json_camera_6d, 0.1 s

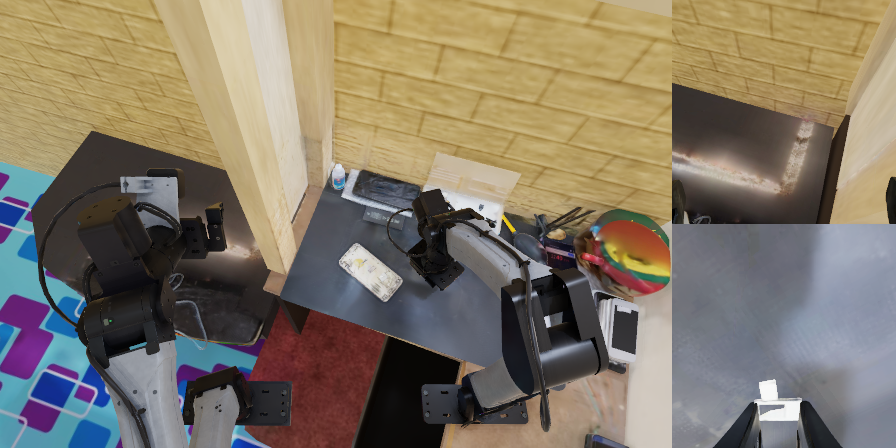R 201 111 888, 2 43 90, 64 69 -34, 20. L -234 -23 637, 1 -53 85, 100 0 -2, 98. Camera 868, -1 -42 -91
{"right": {"position": [0.201, 0.111, 0.888], "rotation": [0.766, -0.588, 0.259, 0.643, 0.687, -0.340], "gripper": 0.020}, "left": {"position": [-0.234, -0.023, 0.637], "rotation": [-0.014, -0.850, -0.527, 1.000, -0.005, -0.020], "gripper": 0.098}}

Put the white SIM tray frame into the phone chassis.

{"right": {"position": [0.202, 0.110, 0.887], "rotation": [0.766, -0.591, 0.254, 0.643, 0.687, -0.339], "gripper": 0.015}, "left": {"position": [-0.234, -0.023, 0.637], "rotation": [-0.014, -0.849, -0.528, 1.000, -0.004, -0.019], "gripper": 0.098}}
